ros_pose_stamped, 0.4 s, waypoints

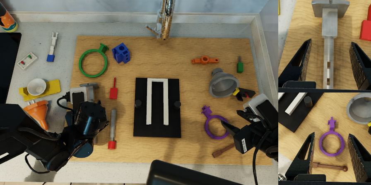R 386 -132 162, 50 52 -69, 73 -69 1, 45. L 351 264 58, 71 29 -64, 38 -92 0, 51. Camera 194 62 706, 34 10 -93, 27 -96 0
right_pose: {position: {x: 0.3856, y: -0.1316, z: 0.1622}, orientation: {x: -0.844, y: -0.366, z: -0.360, w: 0.152}}
right_gripper: {position: 0.0447}
left_pose: {position: {x: 0.3507, y: 0.2639, z: 0.0578}, orientation: {x: -0.887, y: -0.178, z: -0.417, w: 0.081}}
left_gripper: {position: 0.0507}

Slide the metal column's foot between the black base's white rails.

right_pose: {position: {x: 0.3997, y: -0.0928, z: 0.1351}, orientation: {x: -0.829, y: -0.402, z: -0.352, w: 0.167}}
right_gripper: {position: 0.0385}
left_pose: {position: {x: 0.3513, y: 0.2637, z: 0.0564}, orientation: {x: -0.888, y: -0.178, z: -0.417, w: 0.081}}
left_gripper: {position: 0.0496}
